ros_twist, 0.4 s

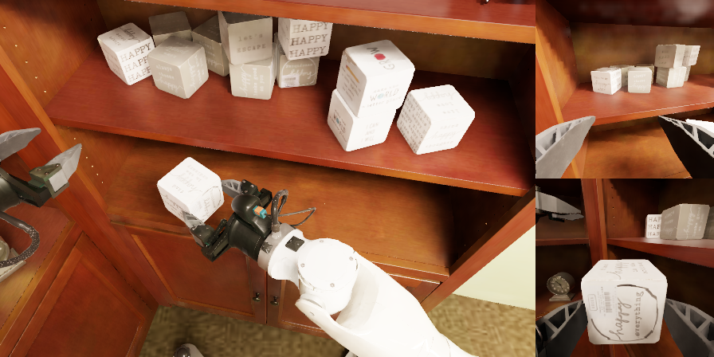R 407 138 241, 61 79 -12, 79 -61 -1, 75. L 426 340 361, 90 -40 -17, -40 -92 0, 83. Camera 69 20 752, 60 1 -80, 1 -100 0

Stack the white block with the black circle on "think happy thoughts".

right_twist: {linear: {x: -0.041, y: -0.156, z: 0.167}, angular: {x: 0.00, y: -0.01, z: 0.11}}
right_gripper: {position: 0.060}
left_twist: {linear: {x: 0.000, y: 0.000, z: 0.000}, angular: {x: 0.00, y: 0.00, z: 0.00}}
left_gripper: {position: 0.084}
